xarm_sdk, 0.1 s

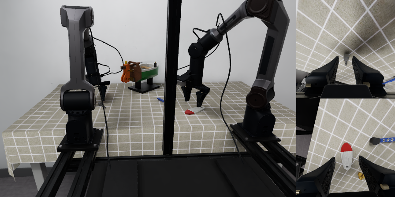R 189 -132 54, 0 0 -100, 88 48 0, 64. L 300 294 29, -21 -14 -97, 62 -78 -2, 37. Camera -560 126 375, 92 -8 -37, -8 -100 0
right.set_servo_cartesian([189.4, -132.1, 54.0, -179.9, -0.1, 118.8])
right.set_gripper_position(543)
left.set_servo_cartesian([300.4, 294.5, 29.0, -178.8, 14.4, 38.7])
left.set_gripper_position(314)

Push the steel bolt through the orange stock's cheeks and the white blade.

right.set_servo_cartesian([189.5, -131.9, 54.0, -180.1, -0.1, 118.7])
left.set_servo_cartesian([300.1, 292.0, 22.8, -179.6, 15.3, 38.8])
left.set_gripper_position(313)
